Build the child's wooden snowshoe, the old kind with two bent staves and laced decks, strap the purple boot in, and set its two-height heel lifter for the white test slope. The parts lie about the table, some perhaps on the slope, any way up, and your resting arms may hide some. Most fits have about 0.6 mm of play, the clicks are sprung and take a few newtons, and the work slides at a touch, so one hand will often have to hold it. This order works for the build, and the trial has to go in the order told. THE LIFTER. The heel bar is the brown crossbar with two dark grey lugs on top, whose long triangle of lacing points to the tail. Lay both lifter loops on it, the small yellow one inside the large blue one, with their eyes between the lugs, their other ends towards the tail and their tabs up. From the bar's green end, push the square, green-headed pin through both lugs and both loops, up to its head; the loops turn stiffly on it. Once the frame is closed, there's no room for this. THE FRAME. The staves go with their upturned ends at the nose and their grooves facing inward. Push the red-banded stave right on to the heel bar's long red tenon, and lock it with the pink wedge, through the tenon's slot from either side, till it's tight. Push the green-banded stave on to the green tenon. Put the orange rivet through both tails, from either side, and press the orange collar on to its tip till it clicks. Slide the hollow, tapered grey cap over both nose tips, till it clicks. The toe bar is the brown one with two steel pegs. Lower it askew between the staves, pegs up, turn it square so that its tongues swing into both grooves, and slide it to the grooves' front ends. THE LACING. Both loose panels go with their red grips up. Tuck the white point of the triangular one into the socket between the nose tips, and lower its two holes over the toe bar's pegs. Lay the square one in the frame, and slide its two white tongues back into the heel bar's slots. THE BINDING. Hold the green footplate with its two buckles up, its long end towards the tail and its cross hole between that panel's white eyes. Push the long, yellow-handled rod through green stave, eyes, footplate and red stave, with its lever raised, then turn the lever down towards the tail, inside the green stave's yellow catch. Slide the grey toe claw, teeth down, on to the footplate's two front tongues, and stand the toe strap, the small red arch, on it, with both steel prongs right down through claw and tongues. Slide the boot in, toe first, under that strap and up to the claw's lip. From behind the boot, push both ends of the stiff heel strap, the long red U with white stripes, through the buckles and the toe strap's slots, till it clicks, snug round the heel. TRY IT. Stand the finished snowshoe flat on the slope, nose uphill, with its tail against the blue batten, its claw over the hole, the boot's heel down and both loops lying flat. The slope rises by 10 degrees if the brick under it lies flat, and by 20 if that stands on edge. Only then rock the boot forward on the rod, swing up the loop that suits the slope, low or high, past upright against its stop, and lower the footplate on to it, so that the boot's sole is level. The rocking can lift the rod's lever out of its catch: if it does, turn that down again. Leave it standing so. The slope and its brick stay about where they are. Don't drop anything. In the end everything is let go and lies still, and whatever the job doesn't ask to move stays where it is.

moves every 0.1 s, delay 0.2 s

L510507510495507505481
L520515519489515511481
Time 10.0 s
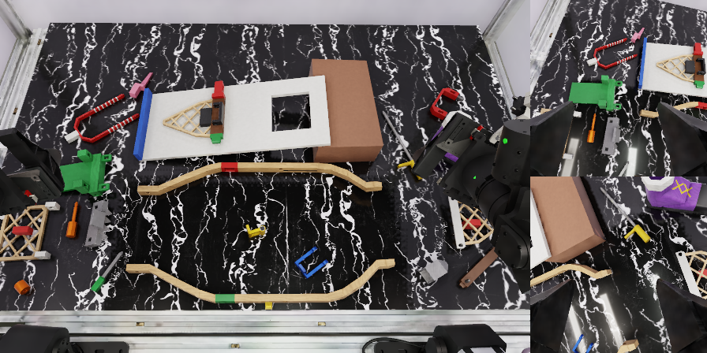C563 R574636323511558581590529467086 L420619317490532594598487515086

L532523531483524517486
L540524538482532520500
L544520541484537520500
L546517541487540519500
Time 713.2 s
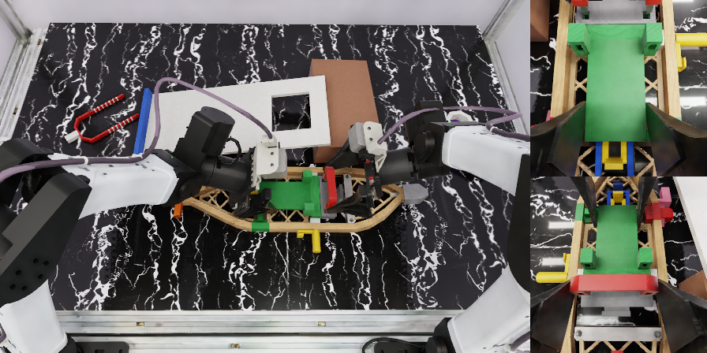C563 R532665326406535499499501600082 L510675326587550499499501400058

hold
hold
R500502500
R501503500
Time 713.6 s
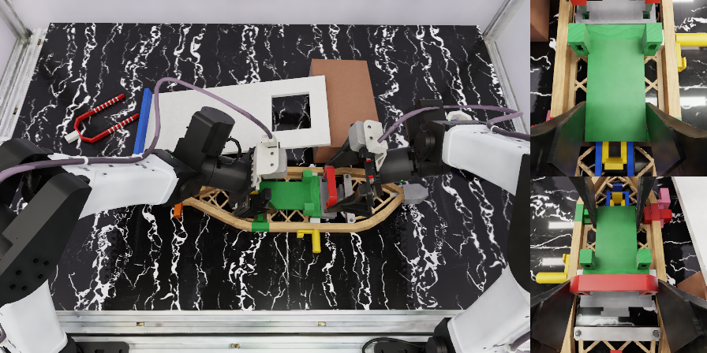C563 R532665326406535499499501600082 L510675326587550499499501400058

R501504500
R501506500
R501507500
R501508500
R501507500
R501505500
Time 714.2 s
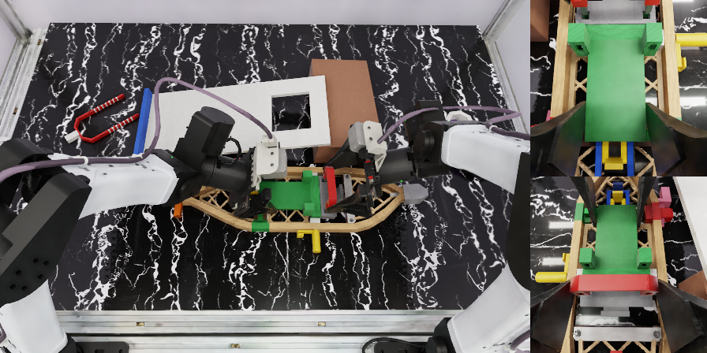C563 R532666326406535498499502600082 L510675326587550499499501400058

R501505500
R501504500
R501504500
R501504499
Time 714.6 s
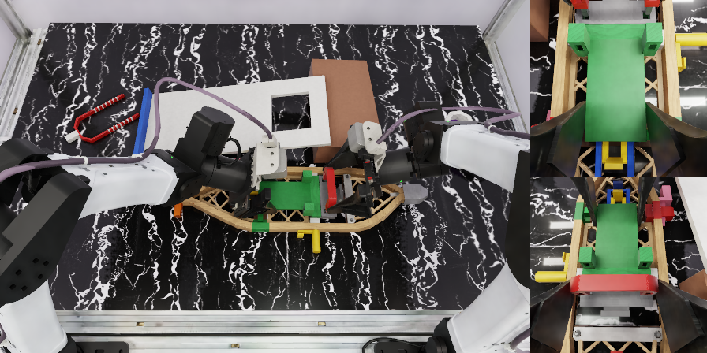C563 R532666326406535498499502600082 L510675326587550499499501400058

R501504498
R501503497
R500503496
R500503497
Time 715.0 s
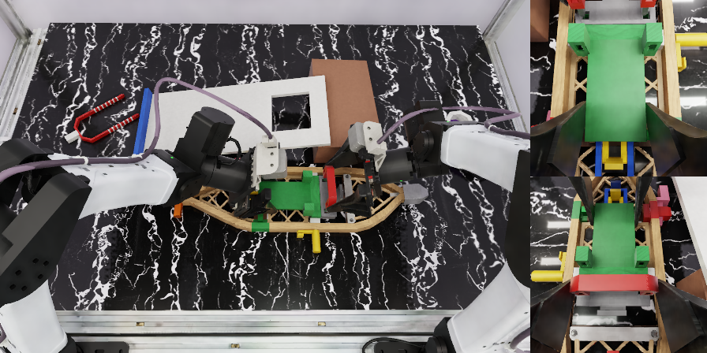C563 R532666327406535499499500600082 L510675326587550499499501400058

R500503497
R500502498
R500501498
R500501499
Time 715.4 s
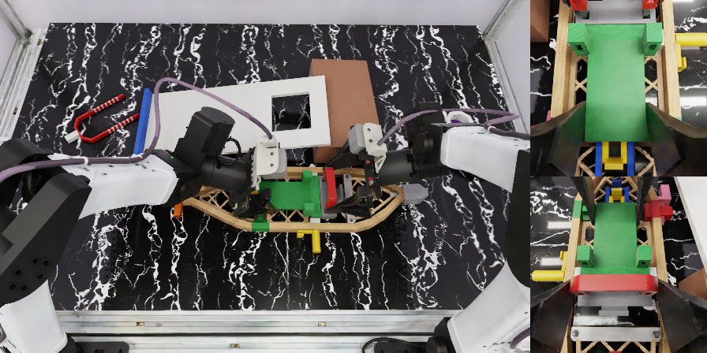C563 R532667326406535499499501600082 L510675326587550499499501400058

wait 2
R497497499499500501490 L502498499
R494495497499499503490 L505496499501501499490
R494495497500499503490 L505496499
R495495498500499503490 L504496500
R498502497498499500490 L504496500
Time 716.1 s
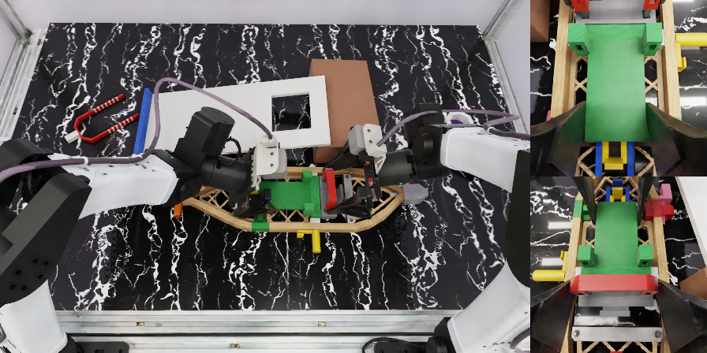C563 R532667326406534499499501600082 L510675326587550499499501400058

R500507496497499498490 L504496500
R499508496497499498490 L504496500
R499509495497500498490 L504496500
R500510495498500498490 L504496500
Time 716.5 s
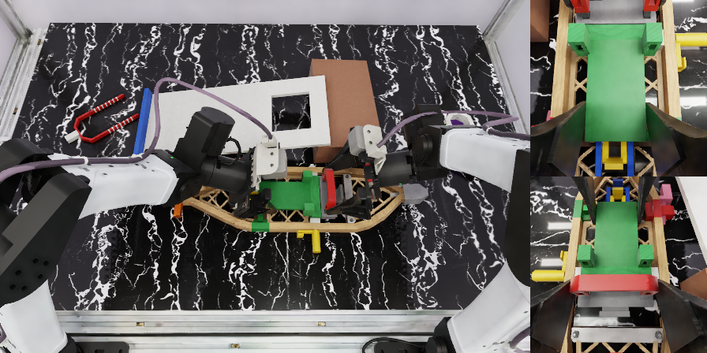C563 R532668326406534499499501600082 L510675326587550499499501400058

R500512496498500498490 L503496500
R500513496498500497490 L503496500
R500512495497500497490 L503497501
R501511495497500497490 L503497501
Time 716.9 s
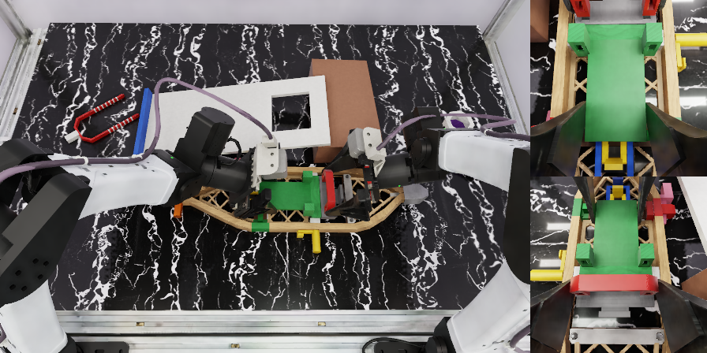C563 R532669326406534499499500600082 L510675326587550499499501400058

R501509496497500497490 L503496501
R501508495497500497490 L503497501
R501505497497500497490 L501498501
R502502499498501498490 L500499501500500500490
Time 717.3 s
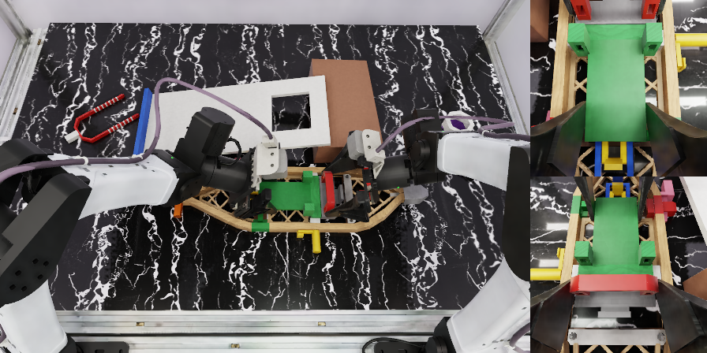C563 R532670326406533499499500600082 L510675326587550499499501400058

R502499501499501499490 L498501501500499500490
R502499501 L498501501
L498501501
L498501501
L498501501
L498501501
L498501501
L498501501
L498501501
L498501501
L498501501
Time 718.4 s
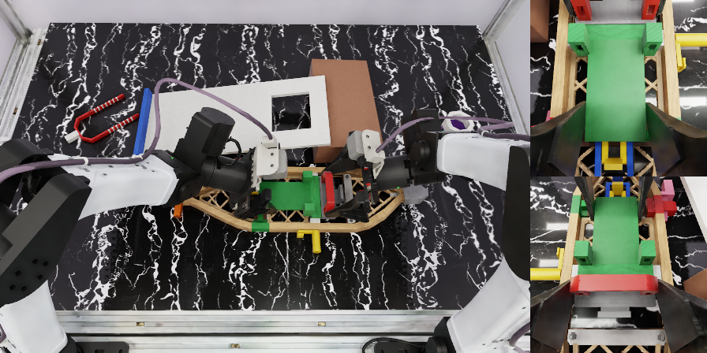C563 R532670326406533499499500600082 L510675326587550499499501400058

L498501501
L498501501
L498501501
L498501501
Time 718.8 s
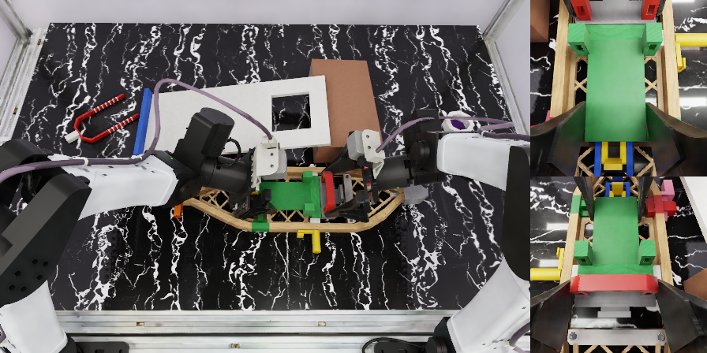C563 R532670326406533499499500600082 L510675326587550500499501400058

L499501501
hold
hold
R501500500500500499514 L499501500499500501514
R501501499499500500505 L499501500499500501514
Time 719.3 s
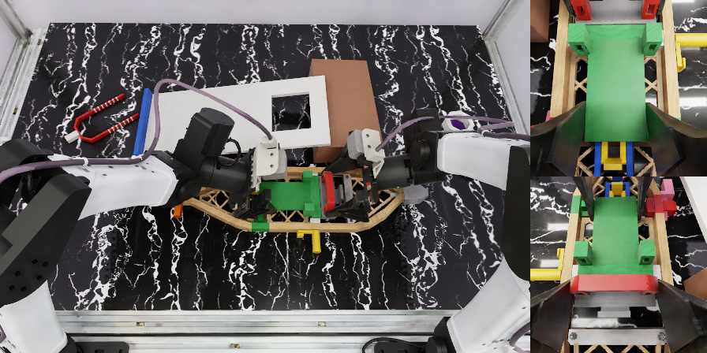C563 R532670326406534499499501600082 L510675326587550500499501400058

L499501500499500501512
hold
L493493501
L484488501
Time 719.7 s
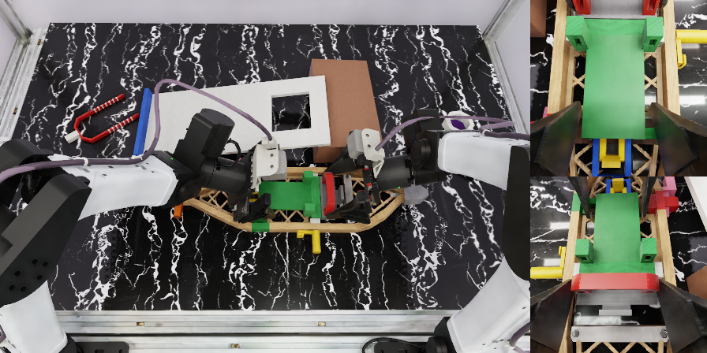C563 R532671325406535499500503600085 L510676325586551500500500400071

R507498501 L472479500497499500500
R515497501 L461472500493496501500
R524489500 L464469497483488503500
R529483500 L471469493473482505500
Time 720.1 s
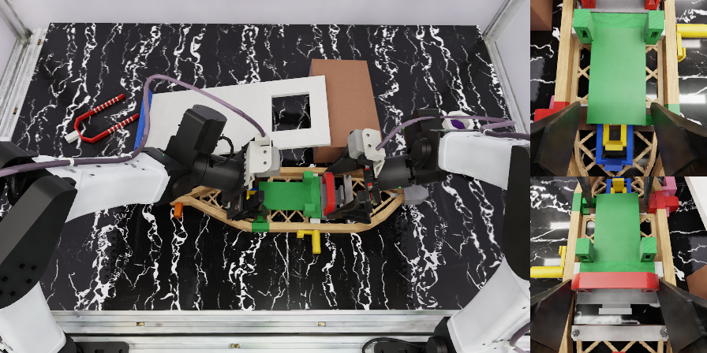C563 R534670325406535499501504600085 L503672327585552502503499400071

R531474502496500496500 L479472490465476506500
R533468505489501491500 L481474494462471507500
R533468509479506484500 L481477497461467507500
R534470511471511479500 L477480499461464507500
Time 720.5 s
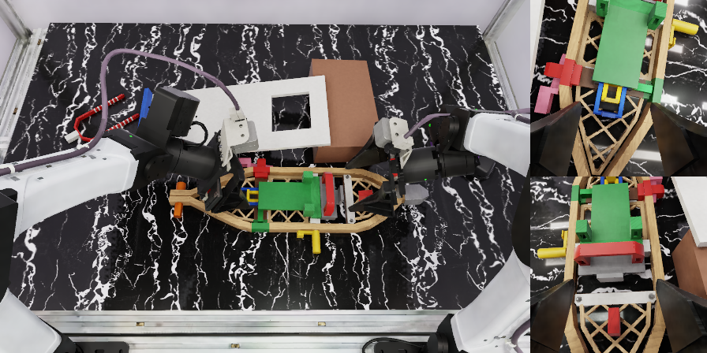C563 R545663328408538502505507600085 L495665325581558504522476405071

R535475510465517476500 L477484499461462507500
R536479510462523474500 L479486500462462507500
R537481511463528474500 L480488500464461507500
R538482512465532473500 L480489502465460506500
